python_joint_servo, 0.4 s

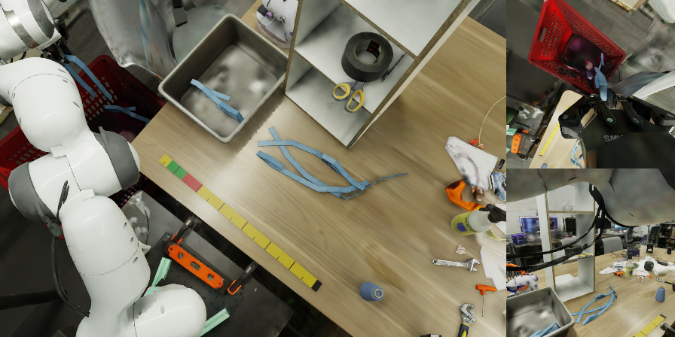R joints 55 47 14 -64 -13 110 128, 341 684 300, -1 0 -100, 86 51 -1, 19. Camera 224 -94 1320, 19 15 -97, 64 -77 1
arm.servo_j([0.954, 0.824, 0.252, -1.113, -0.219, 1.924, 2.231])
arm.gripper.move(0.019)

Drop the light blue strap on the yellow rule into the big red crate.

arm.servo_j([0.961, 0.834, 0.246, -1.093, -0.222, 1.909, 2.239])
arm.gripper.move(0.000)
